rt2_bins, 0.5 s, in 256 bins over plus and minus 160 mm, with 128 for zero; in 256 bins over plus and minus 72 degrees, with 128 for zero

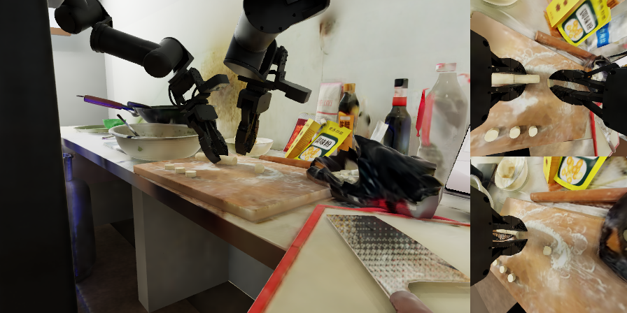R 318 54 73, -1 31 -95, -90 -42 -12, 20. L 299 142 38, 15 -48 -86, -95 -30 1, 23. Camera -216 -619 208, 59 79 -18, 80 -60 0

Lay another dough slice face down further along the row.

0 74 111 132 80 81 186 208 128 128 128 128 128 128 205
